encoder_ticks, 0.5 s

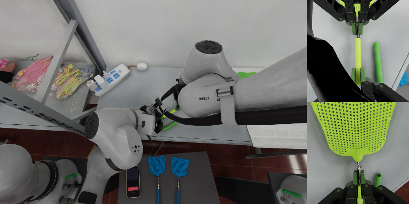R joints 62 25 -9 -124 21 148 93, 330 -15 38, -9 9 -99, -82 -57 2, 8. L joints 27 -70 -109 -152 -140 133 78, 270 71 39, 35 -51 -78, -81 -59 3, 12. Camera 66 71 654, 42 6 -91, 7 -100 -3
2757,2333,1942,639,2289,3732,3105,8,2352,1247,810,313,454,3556,2937,12

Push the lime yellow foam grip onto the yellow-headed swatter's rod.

2739,2332,1956,633,2314,3753,3070,0,2354,1232,803,317,446,3558,2949,27
